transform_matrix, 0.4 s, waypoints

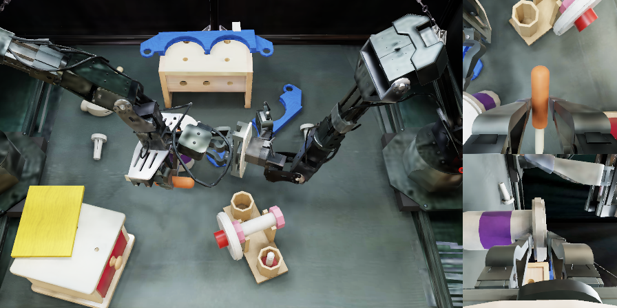R 32 36 106, 36 93 1, 0 -1 100, 16. L -62 82 104, -16 -27 -95, -95 30 7, 20. Camera -500 -11 857, 55 -3 -84, -2 -100 2
right matrix: -0.934 0.003 0.356 0.032 0.356 -0.014 0.934 0.036 0.008 1.000 0.012 0.106; gripper: 0.016
left matrix: -0.262 -0.952 -0.156 -0.062 -0.915 0.297 -0.274 0.082 0.307 0.071 -0.949 0.104; gripper: 0.020

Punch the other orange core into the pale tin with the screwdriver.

right matrix: -0.934 0.004 0.356 0.032 0.356 -0.015 0.934 0.036 0.009 1.000 0.012 0.106; gripper: 0.000
left matrix: -0.253 -0.886 -0.390 -0.037 -0.681 0.449 -0.579 0.081 0.688 0.119 -0.716 0.195; gripper: 0.006
